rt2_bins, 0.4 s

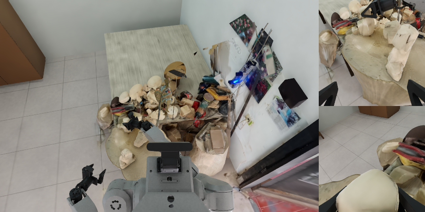R 610 315 134, 42 82 -38, 83 -52 -21, 56. L 214 434 235, 84 -33 -43, -37 -93 -1, 89. Camera -142 28 1487, 56 2 -83, 1 -100 -1

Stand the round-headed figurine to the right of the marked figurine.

0 125 142 142 128 127 127 212 128 128 128 128 128 128 2
